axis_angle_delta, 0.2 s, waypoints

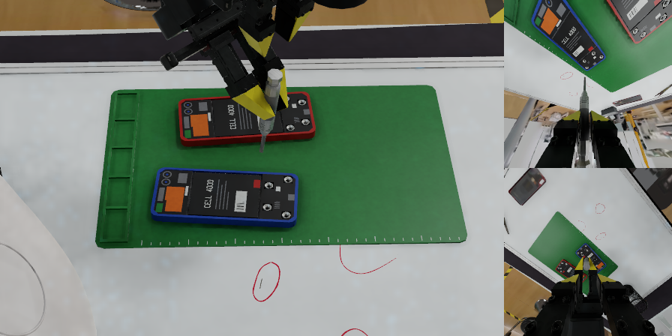R 699 -5 265, 11 10 -99, -67 74 0, 28. L 709 2 173, -55 -50 -67, 67 -75 0, 14. Camera -4 29 846, 68 -1 -73, -2 -100 0

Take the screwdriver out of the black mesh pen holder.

right position: -0.1 -0.2 -1.9; rotation: -0.75 0.66 -0.05 0.3; gripper: 2.4
left position: 0.0 0.0 0.0; rotation: 0.46 -0.72 0.51 0.1; gripper: 0.0
